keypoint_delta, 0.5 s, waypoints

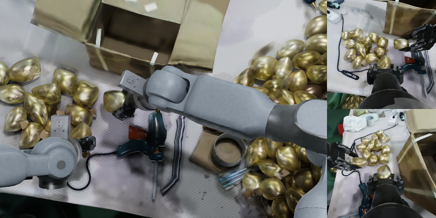R -129 1207 373, -47 87 17, 35 1 94, 60. L -229 1207 273, 1 93 38, 100 0 -2, 59. Camera 1270, 0 96 28, 100 0 0

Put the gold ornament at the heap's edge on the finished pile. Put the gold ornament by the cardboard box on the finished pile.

R482531502516501540488500464 L482530492460501499540501497
